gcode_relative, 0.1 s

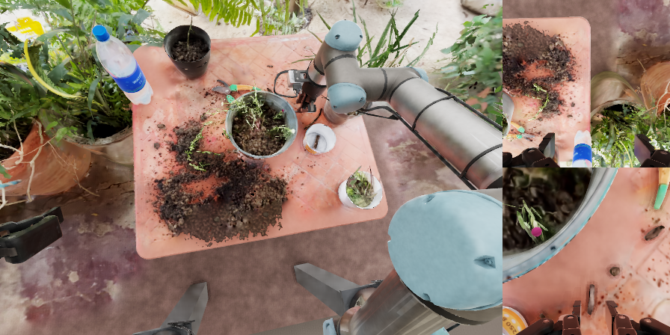R 688 -219 49, 1 4 -100, 100 -9 0, 30. L 376 360 413, 45 1 -89, 3 100 2, 87. Camera 315 77 773, 24 -12 -96, -16 -98 8

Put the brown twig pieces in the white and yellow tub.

T1 G91 G1 X0.0 Y-0.1 Z-1.3 A0.0 B0.0 C0.0 S30.1
